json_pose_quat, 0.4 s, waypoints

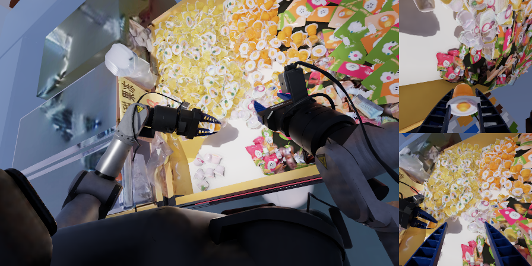R 330 -233 314, 77 38 -52, 16 -89 -42, 63. L 362 -24 200, -17 -65 -74, 46 -72 53, 35. Camera 75 -272 853, 37 41 -84, -17 -86 -49
{"right": {"position": [0.330, -0.233, 0.314], "rotation": [0.230, -0.871, 0.021, -0.434], "gripper": 0.063}, "left": {"position": [0.362, -0.024, 0.200], "rotation": [0.324, 0.912, 0.192, -0.162], "gripper": 0.035}}

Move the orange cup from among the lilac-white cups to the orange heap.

{"right": {"position": [0.372, -0.140, 0.298], "rotation": [0.301, -0.851, 0.095, -0.419], "gripper": 0.060}, "left": {"position": [0.430, -0.072, 0.253], "rotation": [0.439, 0.825, 0.303, -0.186], "gripper": 0.028}}
